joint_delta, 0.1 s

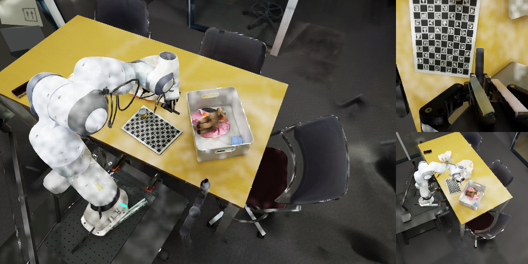R joints -9 1 8 -132 1 132 91, 511 1 175, -2 3 -100, 100 -4 -2, 13. Camera -62 -489 1123, 47 26 -84, 52 -86 2

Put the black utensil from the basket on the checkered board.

R534515530439471586621487
